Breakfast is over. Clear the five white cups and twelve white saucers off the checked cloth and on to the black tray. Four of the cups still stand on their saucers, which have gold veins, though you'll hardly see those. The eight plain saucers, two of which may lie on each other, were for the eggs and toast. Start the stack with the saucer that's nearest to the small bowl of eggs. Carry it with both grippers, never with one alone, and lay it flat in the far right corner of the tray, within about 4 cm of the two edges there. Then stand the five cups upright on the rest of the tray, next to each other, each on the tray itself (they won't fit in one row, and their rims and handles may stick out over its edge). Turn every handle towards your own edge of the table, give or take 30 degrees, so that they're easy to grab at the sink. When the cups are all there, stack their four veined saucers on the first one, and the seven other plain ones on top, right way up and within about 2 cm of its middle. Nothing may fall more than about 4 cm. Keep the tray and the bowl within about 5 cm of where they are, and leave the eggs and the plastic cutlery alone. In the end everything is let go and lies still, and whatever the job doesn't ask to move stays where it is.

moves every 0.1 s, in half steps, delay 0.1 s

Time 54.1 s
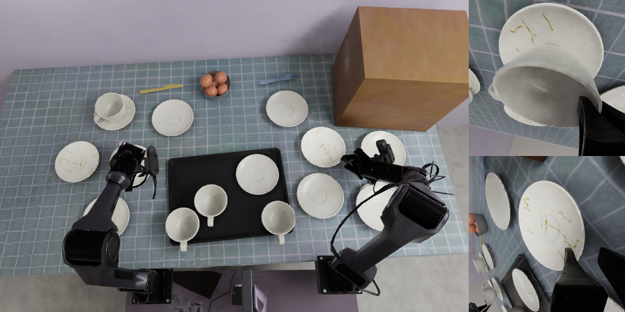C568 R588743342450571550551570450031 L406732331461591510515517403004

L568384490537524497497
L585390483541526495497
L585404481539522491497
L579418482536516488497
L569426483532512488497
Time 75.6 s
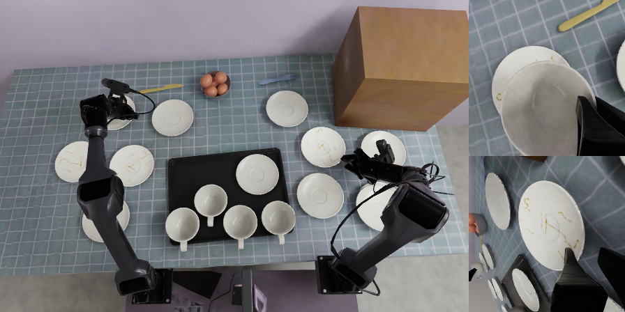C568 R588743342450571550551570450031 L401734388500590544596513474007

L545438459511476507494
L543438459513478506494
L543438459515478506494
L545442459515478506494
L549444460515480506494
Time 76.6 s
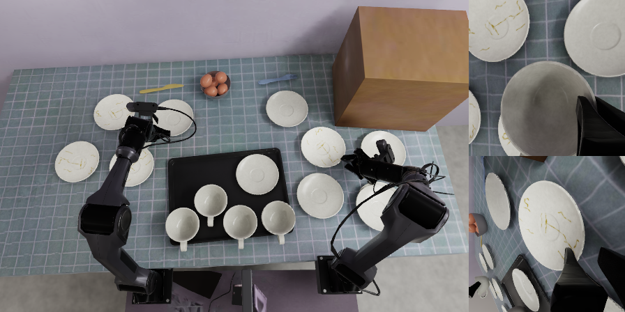C568 R588743342450571550551570450031 L425730363484591537599516503007

L552464458516484504494
L550468454514484504494
L548472452514484504494
L547472449514484504494
L547476449514486504494
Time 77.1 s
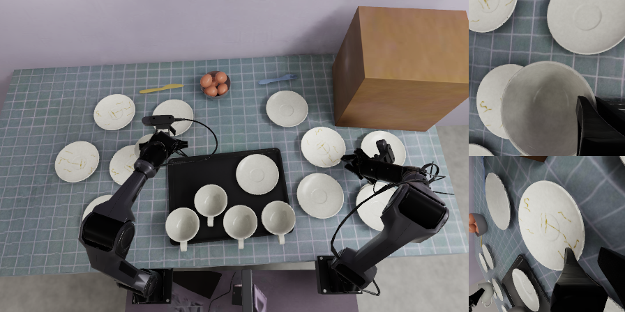C568 R588743342450571550551570450031 L438731352478590538597518514007

L546478451514486504494
L548480452514488504494
L546482451514488504494
L542484455514490504494
L535482462514490502494
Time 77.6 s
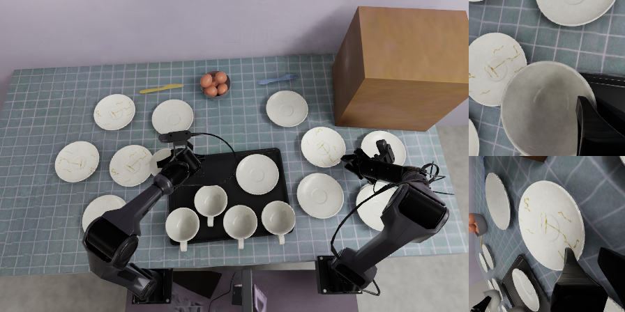C568 R588743342450571550551570450031 L451733340473588538595519523007

L524480471512494502494
L517480478512496502494
L512478483512496503494
L509478489512498503494
L505478493510498501494
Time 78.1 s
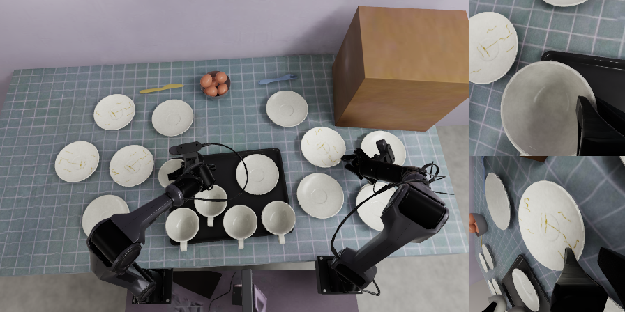C568 R588743342450571550551570450031 L458734333471587539594519528007

L503480494510500501494
L500480498508500503494
L500478498510500503494
L500478498510500503494
L501480496510500503494
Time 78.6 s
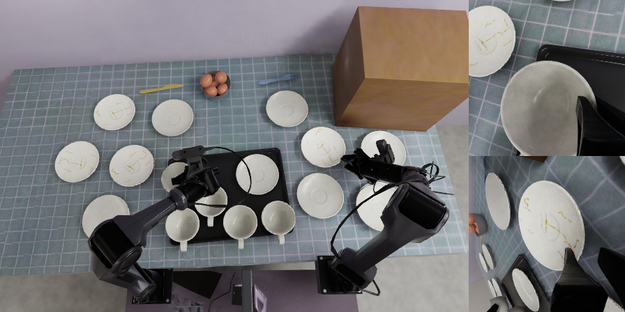C568 R588743342450571550551570450031 L460734331470587540594518529007

L498480500508500503494
L494480503508500503494
L491478507508500503494
L491480507506502503494
L491478507506502503494
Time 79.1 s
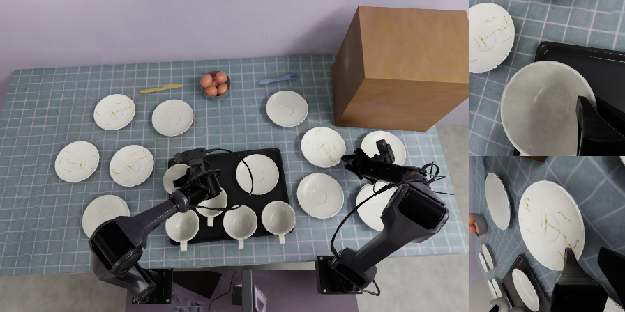C568 R588743342450571550551570450031 L461735329470586541594518530007

L491478507506502503494
L493480507506500503494
L495484505
L499490504
L501492504
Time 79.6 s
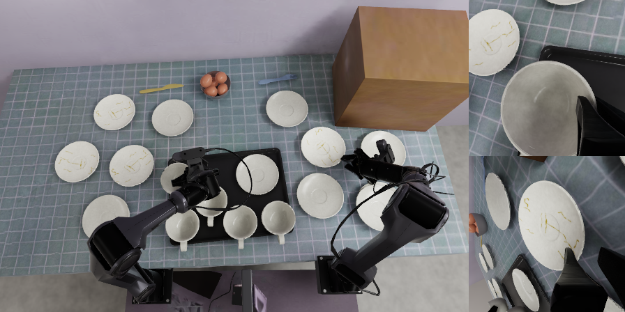C568 R588743342450571550551570450031 L460733330468585542593520531007

L504496502
hold
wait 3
R498506504 L498510500
R497510508 L498518500
R492518515 L496532499
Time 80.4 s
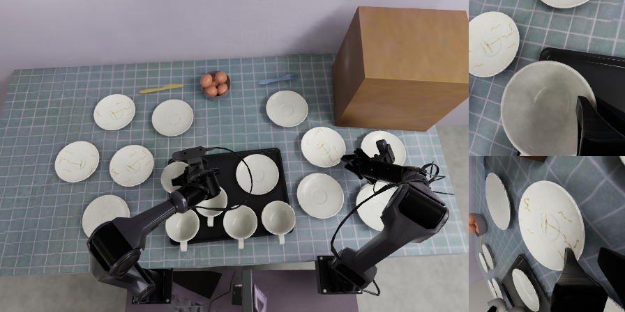C568 R588743342450571550550570450031 L460732330469585543593519531007

R485524520 L496546498
R485528522 L498552500
R485528520 L498554500498502498494
R490524515 L500546502
R495520511 L500538500
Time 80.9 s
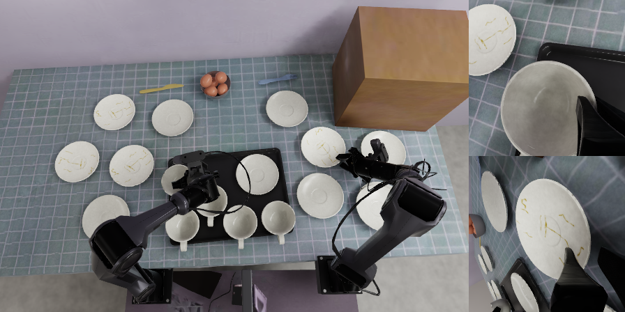C568 R585747345450571549550571450031 L459738330469584544593519530007

R499514508500502498488 L500528500
R499510504500500498488 L498522500
R498506502500500500474 L498518500498500500514
R498506502500500500480 L498518498496500501514
R496506501500500500493 L500506498496500501510
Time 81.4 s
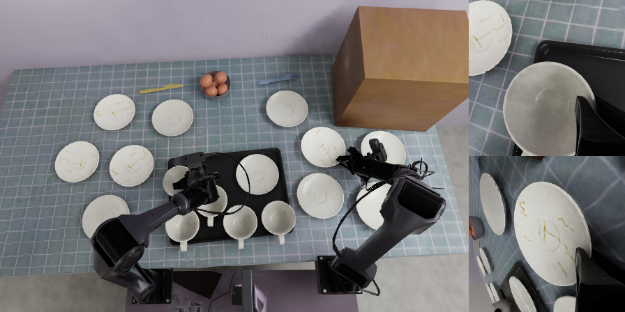C568 R585749346450571550550571450006 L459740330469584545594518530014

R496508499 L502496498
R498508500 L506468499
R498506498 L506444497496498498500
R500494500500500500496 L483440494492492487507
R498482500502500502496 L457448490487486478507
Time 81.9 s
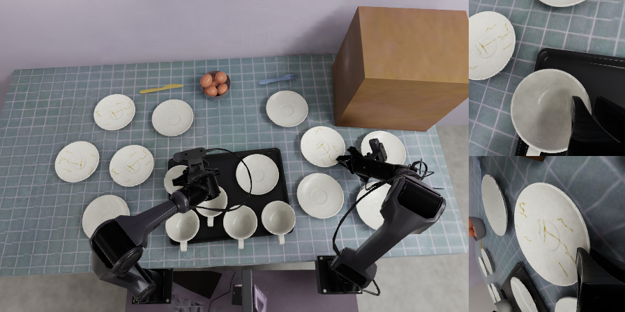C568 R585749347450570551549571450005 L460734331470584545594518530021

R496456503509500509496 L433472487481480471509
R491428505514498514496 L421490486480476469506
R467414502518492516496 L421504486480476469500
R448412497516486516497 L425512486480476467500
R433428491513480512498 L427518489482476465500
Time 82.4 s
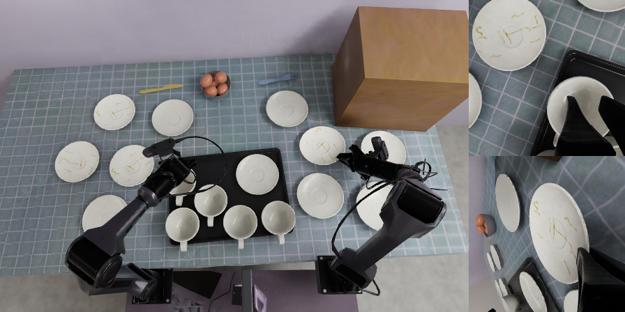C568 R583742347447566554547575454003 L444727330479593531590506544031

R423438488509476511498 L431520491486474464500
R419450486507472509498 L430520493491474463500
R423456484505474509498 L430520495495472463500
R429462485505474509498 L432520497501472464500
R433464485503476508498 L434520498503470464500
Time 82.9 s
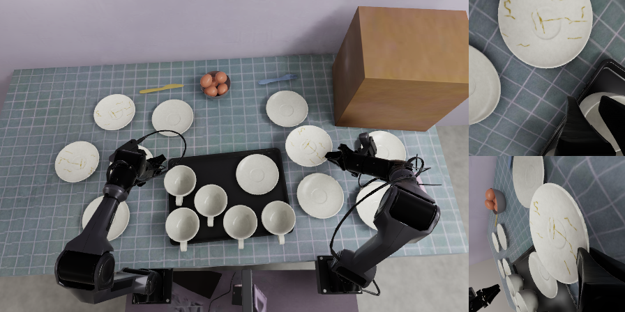C568 R571736345438562547552578465003 L427730328495598519578492562031

R437466486503476506498 L431518501507470465500
R437466486503476506498 L431518503510468467500
R437466488503476506498 L429518505514468470500
R437466488503476506498 L427518507516468470500
R439468488503474506498 L424520509518468472500
